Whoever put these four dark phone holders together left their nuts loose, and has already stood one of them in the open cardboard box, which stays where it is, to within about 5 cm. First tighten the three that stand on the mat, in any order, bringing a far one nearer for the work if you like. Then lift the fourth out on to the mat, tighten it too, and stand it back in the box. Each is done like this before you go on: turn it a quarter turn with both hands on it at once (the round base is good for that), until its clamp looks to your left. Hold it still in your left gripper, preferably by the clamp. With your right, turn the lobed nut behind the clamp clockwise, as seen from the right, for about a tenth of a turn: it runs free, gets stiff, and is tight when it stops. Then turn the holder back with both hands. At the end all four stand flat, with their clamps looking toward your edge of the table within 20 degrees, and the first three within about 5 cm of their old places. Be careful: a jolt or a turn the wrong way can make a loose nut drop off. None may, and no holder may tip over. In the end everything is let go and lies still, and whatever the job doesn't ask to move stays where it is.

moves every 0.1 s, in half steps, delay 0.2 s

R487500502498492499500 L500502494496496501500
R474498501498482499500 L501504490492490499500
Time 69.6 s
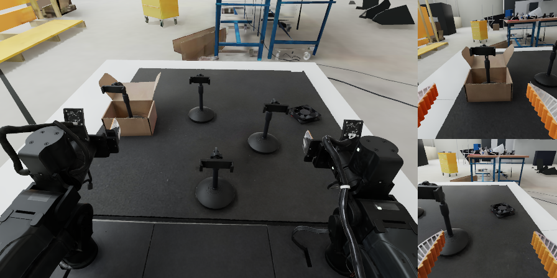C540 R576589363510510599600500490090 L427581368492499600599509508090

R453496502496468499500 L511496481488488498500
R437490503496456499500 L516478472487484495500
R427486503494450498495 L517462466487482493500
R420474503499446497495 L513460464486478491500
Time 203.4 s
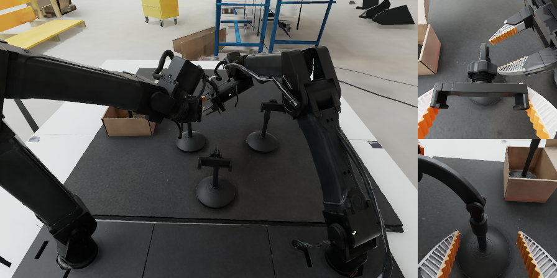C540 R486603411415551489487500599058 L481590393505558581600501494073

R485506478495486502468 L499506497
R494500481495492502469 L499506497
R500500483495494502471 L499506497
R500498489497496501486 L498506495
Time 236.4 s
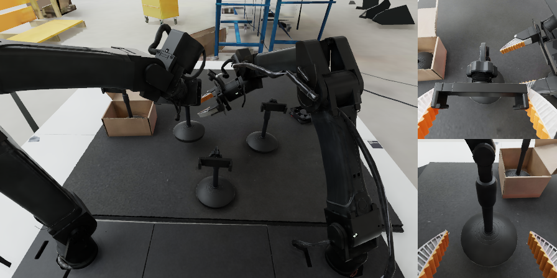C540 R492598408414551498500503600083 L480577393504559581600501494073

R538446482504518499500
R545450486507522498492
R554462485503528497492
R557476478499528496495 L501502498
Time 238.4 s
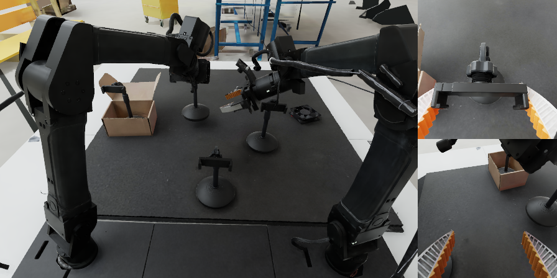C540 R511583391416551521526502597070 L486579429502559581600502497073

L508520556496508499490
L504530542496508501490
L504528531498508499490
L506524525498508499490
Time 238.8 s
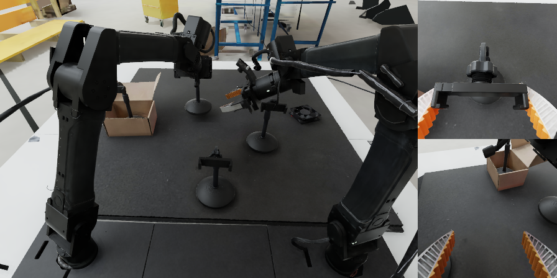C540 R511582392417551522526502596070 L487582440502559581600501497073

L505512523501508498490
L505506521504508495490
L504500518506508496490
L503500516506508496490
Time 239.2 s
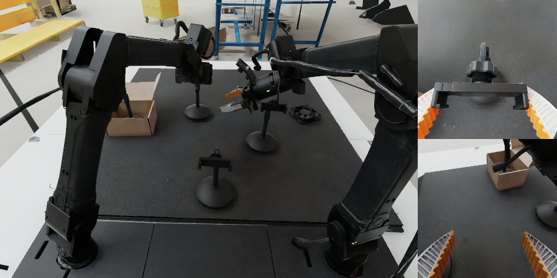C540 R511583392417551522526502596070 L487588442501562579600503497073

L502506513503506497490
L501516509501506498490
L498524506498506499490
L497530503498506499490
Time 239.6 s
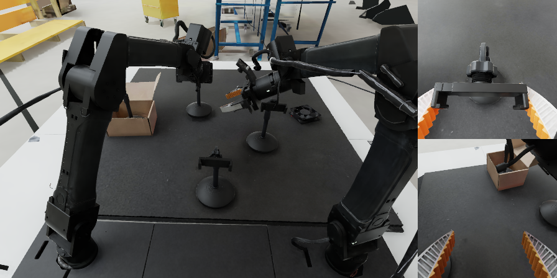C540 R511583392417551522526502596070 L488587443502559581600502496073

L497528503496506499490
L497526503496506499490
L497518503498506499490
L497516503498506499490
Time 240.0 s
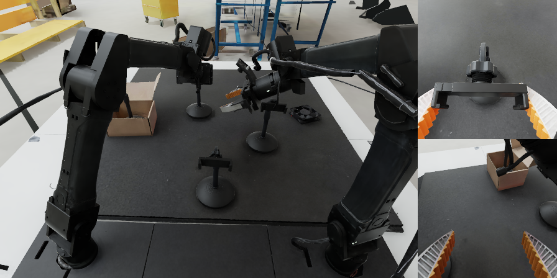C540 R511583392417551522526502596070 L488589443502559581600502496073

L497516503498506499490
L497518503498506499490
L497514501498506499490
L500510500
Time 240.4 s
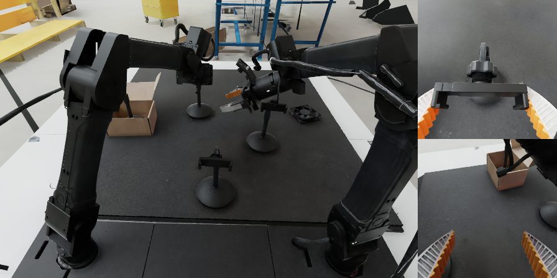C540 R511583392417551522526502596070 L488589443502559581600502496073

L501510498
L501510496
L500510494
L500510494
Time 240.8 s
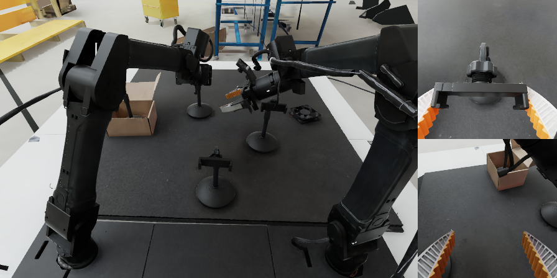C540 R511583392417551522526502596070 L487590444504558581600501494073

L500510494
L500508494
L498510493
L500508494
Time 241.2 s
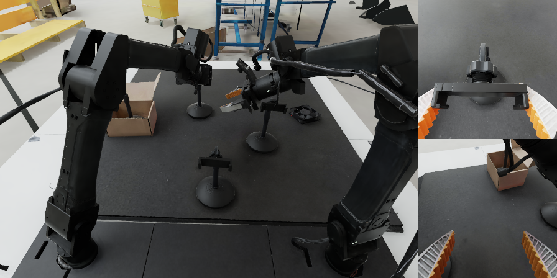C540 R511583392417551522526502596070 L487590444504558581600502494073

L498508493
L498508493
L498508495
L498508495
L498508495
L498508495
L498508495
L498508495
L498508495
L498508495496500501514
L498508495
L498506495
L497494501499498502489
L499488504504500501489
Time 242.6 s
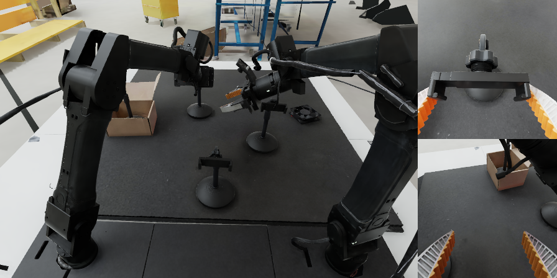C540 R511583392417551522526502596070 L488592443505560580600500493085

L498486506504500501494
L500486506
L500486506
L500486506
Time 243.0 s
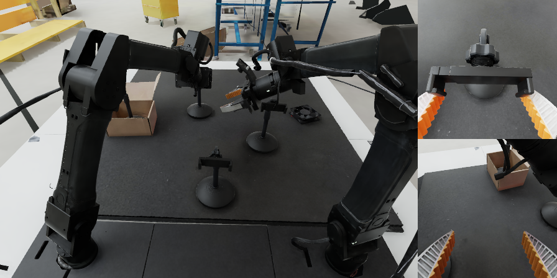C540 R511582392417551522526502597070 L487592443505561579600501493075

L500486506
L500486506
L500488506
L501490504
L499494502
L497498501501498503515
L498500499499498502515
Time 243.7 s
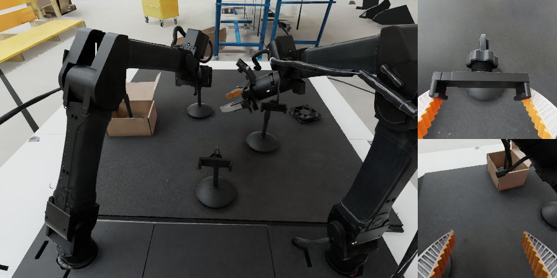C540 R511583392417551521526502597070 L488591443505560580600501493075

L496484494497498501508
L496470488
L486442474
L477416462
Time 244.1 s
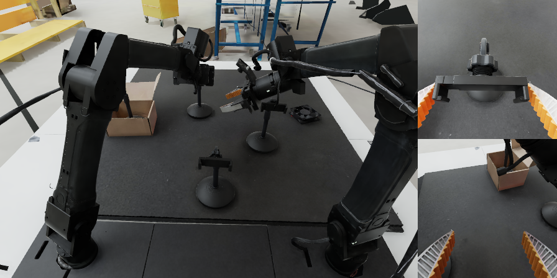C540 R511583392417551521526502597070 L487590444505560580600501493089

L456416446
L439428438501502498500
L425462431
L449504448491504501500
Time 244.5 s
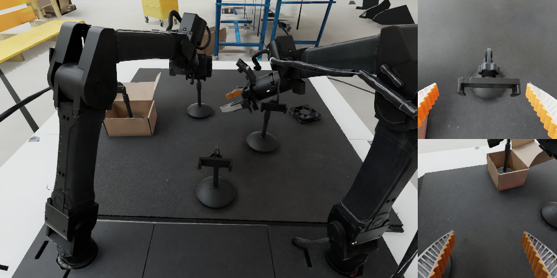C540 R511583392417551521526502597070 L484578440505559580600501494089

L460518452489506500500
L462522446487508500500
L448518432487508500500
L458502445492506499500
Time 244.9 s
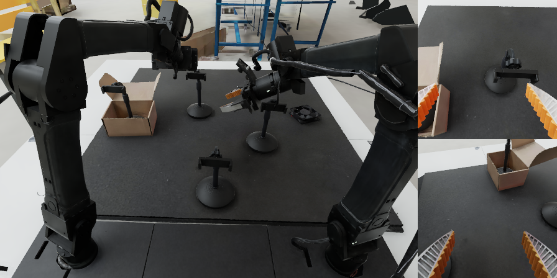C540 R511583392417551521526502597070 L473573433503559581600502496089

L458500447492508497500
L454512443490510499500
L440524436487510500500
L457522448487508500500
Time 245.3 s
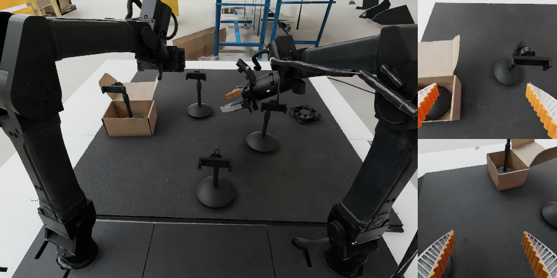C540 R511583392417551521526502597070 L464570426503559580600501496089

L459520454490510499500
L455526454488512498500
L437534450486512497500
L457526459490510499500
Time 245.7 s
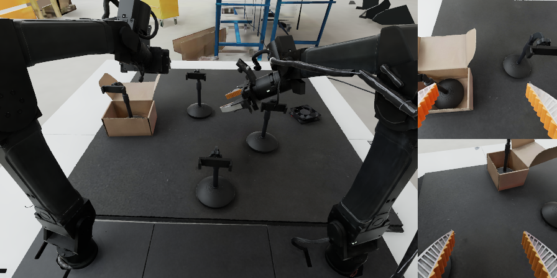C540 R511583392417551521526502597070 L454569420502561580600502496089

L462526465491512497500
L458534468489512496500
L442540466489512496500
L455536471491510497500
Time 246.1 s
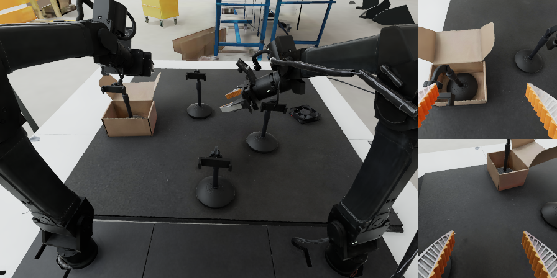C540 R511583392417551521526502597070 L442569416502561579600502496089

L468534476491512497500
L477532481491514495500
L474536482491512495500
L472536484491510495500
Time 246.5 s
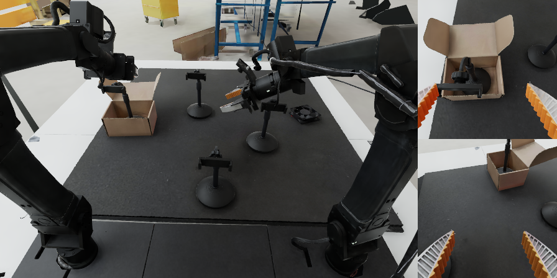C540 R511583392417551521526502597070 L431571414500563578600503497089

L486534485493510495500
L503528486494512494500
L505530487494510494500
L504526489494508494500
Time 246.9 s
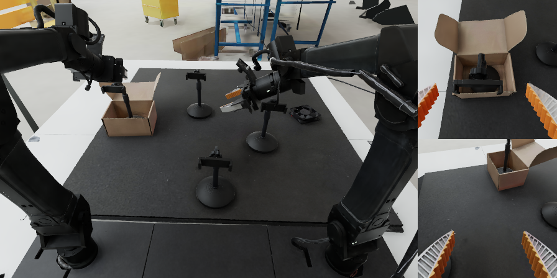C540 R511583392417551521526502597070 L423573413500564577600503497089

L500528489494506494500
L500530489494506494500
L500532489494506494500
L501532492494506494500
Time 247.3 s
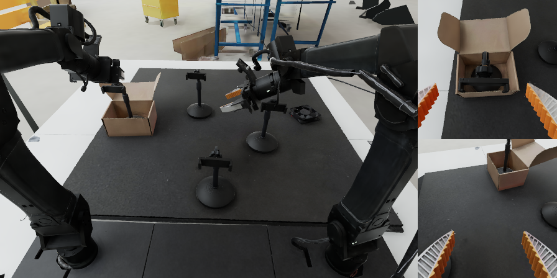C540 R511583392417551521526502597070 L421573413500564577600503497089

L505530491494506494500
L511528493494506494500
L515528493494508494500
L515528493494508494500
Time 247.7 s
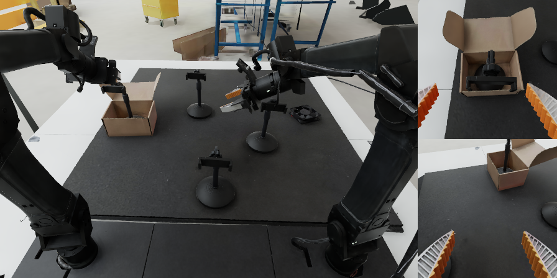C540 R511583392417551521526502597070 L419574412499565576600503498089

L515528493494508494500
L515528493494506494500
L513526494494506494500
L510516497498504495500
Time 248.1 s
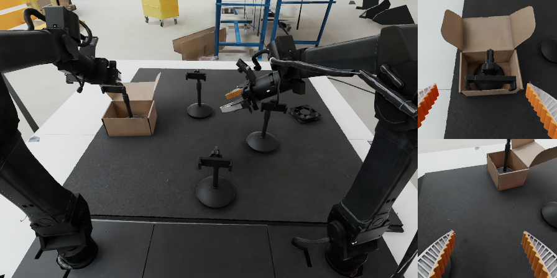C540 R511583392417551521526502597070 L419575412501565576600503497089

L506508500
L502506501
hold
L499500504
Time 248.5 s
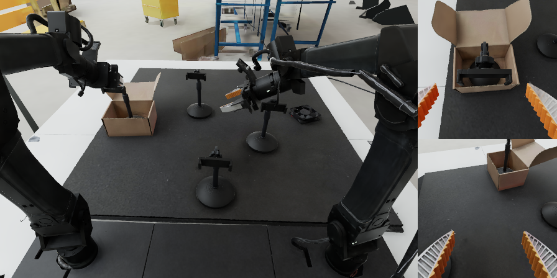C540 R511583392417551521526502597070 L421577411504567574600500495089

L499498504
L499498504
L499498504
hold
hold
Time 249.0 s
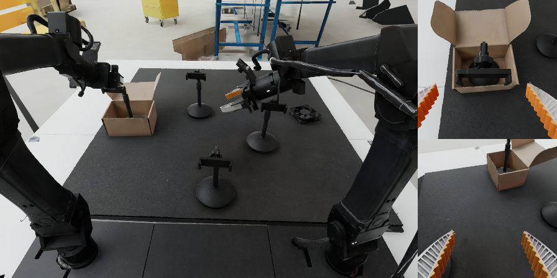C540 R511583392417551521526502597070 L421577411504566575600500494089

hold
hold
L499504515
L499506527500496500500
L501514539
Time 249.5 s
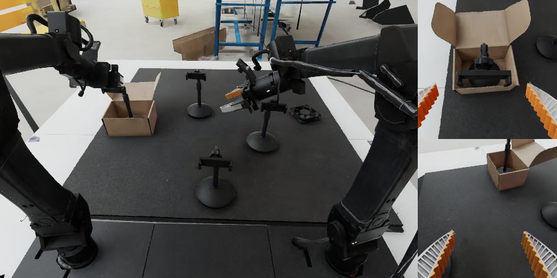C540 R511583392417551521526502597070 L421577411504566575600500494089

L502510547
L502504541508498503500
L501498534509498503500
L502488524511498504500
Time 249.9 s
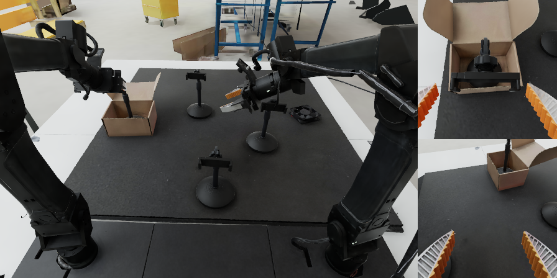C540 R511583392417551521526502597070 L420584415505569572600498495089

L502498518508498503500
L504510512
L506522508
L505520504
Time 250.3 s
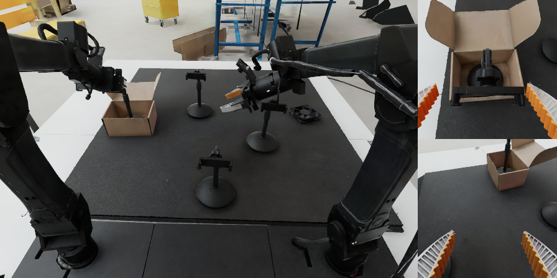C540 R511583392417551521526502597070 L420583418504566575600499495089

L505518504
L505516504
L505518504
L505520504497498501500
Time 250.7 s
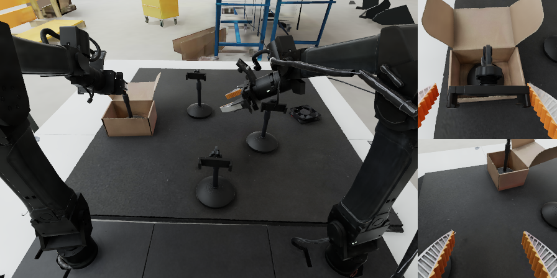C540 R511583392417551521526502597070 L420586418504566575600499495089

L505514504
L506508502
L506504502
L506504502
